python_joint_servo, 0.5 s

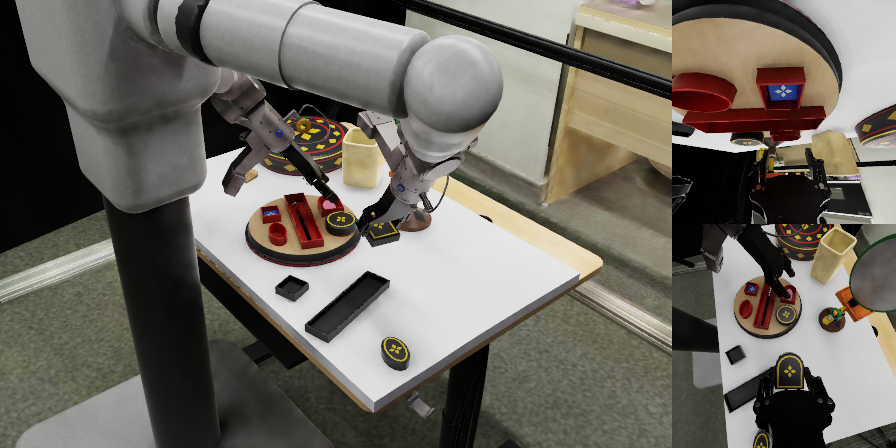R joints 88 73 -128 -112 43 14 25, 312 -192 121, 12 52 -85, 97 -23 0, 52. L joints -35 36 82 -109 99 -24 -55, 368 29 74, 56 -24 -79, 40 92 0, 66. Camera -359 -932 783, 51 66 -55, 79 -61 0
right.servo_j([1.532, 1.269, -2.242, -1.953, 0.742, 0.247, 0.439])
right.gripper.move(0.052)
left.servo_j([-0.607, 0.634, 1.432, -1.904, 1.736, -0.423, -0.963])
left.gripper.move(0.066)

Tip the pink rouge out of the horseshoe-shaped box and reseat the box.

right.gripper.move(0.011)
left.servo_j([-0.608, 0.620, 1.436, -1.875, 1.744, -0.417, -0.945])
